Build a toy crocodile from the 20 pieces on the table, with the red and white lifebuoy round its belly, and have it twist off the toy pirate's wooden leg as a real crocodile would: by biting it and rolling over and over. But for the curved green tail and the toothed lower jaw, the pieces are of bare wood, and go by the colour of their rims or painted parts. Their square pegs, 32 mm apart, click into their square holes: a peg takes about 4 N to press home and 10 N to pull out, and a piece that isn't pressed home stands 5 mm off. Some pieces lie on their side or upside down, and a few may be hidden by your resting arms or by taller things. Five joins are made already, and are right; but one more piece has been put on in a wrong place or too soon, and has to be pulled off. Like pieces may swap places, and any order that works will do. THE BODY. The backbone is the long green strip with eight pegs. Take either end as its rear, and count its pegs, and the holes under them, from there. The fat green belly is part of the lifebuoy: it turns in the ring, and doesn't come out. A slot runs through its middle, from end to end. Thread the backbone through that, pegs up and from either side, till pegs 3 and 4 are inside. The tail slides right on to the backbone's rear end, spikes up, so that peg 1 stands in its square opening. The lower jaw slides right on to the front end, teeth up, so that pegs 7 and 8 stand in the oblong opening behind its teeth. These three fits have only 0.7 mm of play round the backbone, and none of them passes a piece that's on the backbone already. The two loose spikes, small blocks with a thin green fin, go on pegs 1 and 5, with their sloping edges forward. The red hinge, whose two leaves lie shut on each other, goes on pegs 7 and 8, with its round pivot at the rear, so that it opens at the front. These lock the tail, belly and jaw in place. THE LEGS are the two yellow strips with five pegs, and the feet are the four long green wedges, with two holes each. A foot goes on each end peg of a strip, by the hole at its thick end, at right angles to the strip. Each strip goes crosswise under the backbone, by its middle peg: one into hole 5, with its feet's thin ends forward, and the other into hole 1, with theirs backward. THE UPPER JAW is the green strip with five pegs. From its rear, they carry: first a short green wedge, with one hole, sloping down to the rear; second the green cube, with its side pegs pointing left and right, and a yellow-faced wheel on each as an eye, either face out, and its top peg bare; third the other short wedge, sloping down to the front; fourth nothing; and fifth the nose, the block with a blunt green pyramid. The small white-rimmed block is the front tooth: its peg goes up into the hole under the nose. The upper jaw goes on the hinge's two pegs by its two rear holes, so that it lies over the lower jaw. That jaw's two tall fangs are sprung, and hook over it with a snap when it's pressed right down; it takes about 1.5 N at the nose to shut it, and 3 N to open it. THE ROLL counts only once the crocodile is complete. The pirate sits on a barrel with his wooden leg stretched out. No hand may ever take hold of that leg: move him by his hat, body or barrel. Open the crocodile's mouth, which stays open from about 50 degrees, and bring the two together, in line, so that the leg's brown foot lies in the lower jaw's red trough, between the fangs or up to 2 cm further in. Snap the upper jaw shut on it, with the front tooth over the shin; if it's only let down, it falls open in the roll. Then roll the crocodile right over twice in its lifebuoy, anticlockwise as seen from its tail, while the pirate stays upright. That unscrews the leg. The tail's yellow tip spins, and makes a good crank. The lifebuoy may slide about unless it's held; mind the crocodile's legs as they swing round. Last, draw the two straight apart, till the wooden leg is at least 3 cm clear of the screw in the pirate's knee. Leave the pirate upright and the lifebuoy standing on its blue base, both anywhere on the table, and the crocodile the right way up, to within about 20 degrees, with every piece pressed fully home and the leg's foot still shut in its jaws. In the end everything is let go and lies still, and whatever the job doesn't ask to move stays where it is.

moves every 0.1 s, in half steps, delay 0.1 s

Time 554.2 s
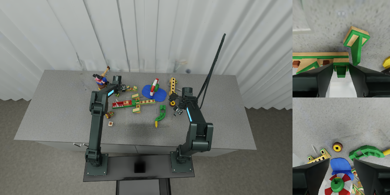C562 R556739360498595532434523428049 L441778419501587550400500504030

L493554457480500503490
L493554457482500503490
L493552457482500503490
L493552457482500503490
